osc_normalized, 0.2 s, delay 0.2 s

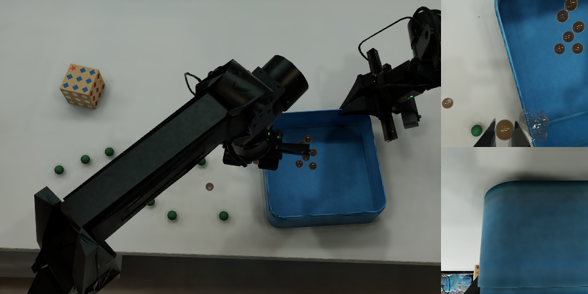R 458 -193 56, -5 66 -75, -100 -7 1, 3. L 343 -35 105, 9 -12 -99, -18 -98 10, 13. Camera 26 0 872, 40 3 -91, 2 -100 -2

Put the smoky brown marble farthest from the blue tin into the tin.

[0.000, 0.000, 0.000, 0.000, 0.000, 0.000, 1.00, 0.019, -0.121, -0.115, -0.026, -0.025, 0.002, 1.00]
